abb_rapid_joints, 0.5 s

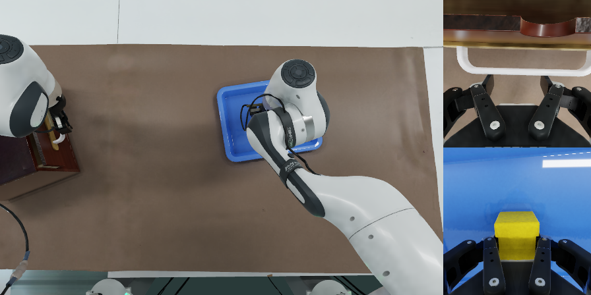R joints 20 34 -1 -88 1 122 15, 656 -166 29, -1 0 -100, 8 -100 -1, 45. L joints -5 21 0 -93 17 107 -120, 630 468 118, -13 28 -95, 92 39 -1, 70. Camera 455 -12 838, 11 0 -99, 0 -100 0
T_ROB_R: MoveAbsJ [19.7,33.6,-0.6,-87.9,1.1,121.8,14.9], vmax, fine, tool0;
T_ROB_R: g_MoveTo 44.5;
T_ROB_L: MoveAbsJ [-4.9,21.2,-0.2,-93.0,16.6,106.6,-120.4], vmax, fine, tool0;
T_ROB_L: g_MoveTo 70.2;

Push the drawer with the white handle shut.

T_ROB_R: MoveAbsJ [19.7,32.0,-0.9,-91.1,0.8,123.8,14.8], vmax, fine, tool0;
T_ROB_R: g_MoveTo 4.2;
T_ROB_L: MoveAbsJ [-4.0,20.1,1.0,-95.1,19.4,107.3,-118.7], vmax, fine, tool0;
T_ROB_L: g_MoveTo 69.7;
